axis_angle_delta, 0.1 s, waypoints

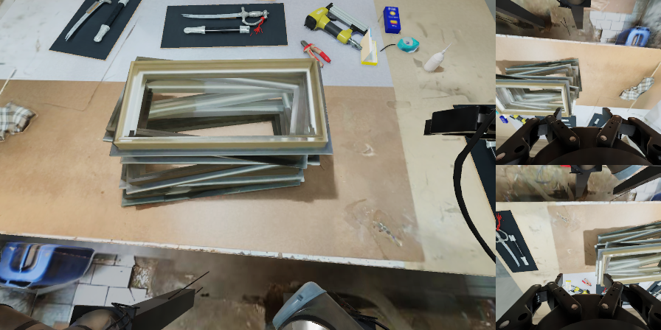R 393 -372 417, 44 1 -90, 5 100 4, 88. L 378 359 432, 48 -3 -88, -3 100 -5, 88. Camera 199 -75 735, 38 3 -93, 4 -100 -2

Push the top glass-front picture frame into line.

right position: 8.6 1.5 -2.9; rotation: 0.46 0.67 -0.59 15.2
left position: 3.1 0.0 -3.0; rotation: -0.49 0.36 0.79 18.8
